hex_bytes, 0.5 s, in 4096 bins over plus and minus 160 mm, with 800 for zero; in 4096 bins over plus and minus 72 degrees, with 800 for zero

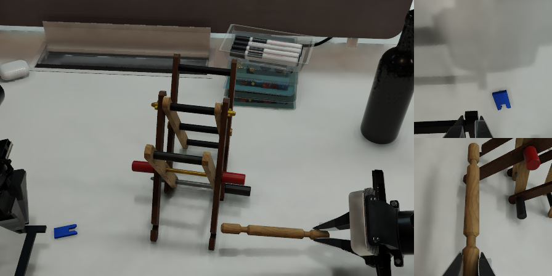R 161 568 401, -89 38 25, 5 -45 89, 13. L -260 558 414, 22 98 0, -2 0 100, 9. Camera 625, 0 69 72, 100 0 0

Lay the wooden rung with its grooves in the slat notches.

A6F6A6CE98476D9975FFF74182180582991AB9DFFF
